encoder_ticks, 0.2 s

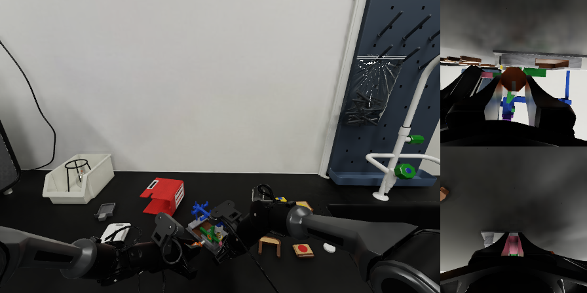R joints 29 121 -85 18 33 -29, 427 -37 39, 36 35 -86, -71 71 0, 12. L joints -21 115 -53 43 -31 -31, 423 58 50, 62 -66 -43, 71 71 -5, 26. Camera -1 -16 531, 92 0 -39, 0 -100 0
2377,3422,1085,2251,2428,1718,12,1807,3359,1440,2542,1693,1695,26

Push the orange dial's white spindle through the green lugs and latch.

2377,3422,1085,2251,2428,1718,0,1828,3380,1406,2641,1670,1566,0
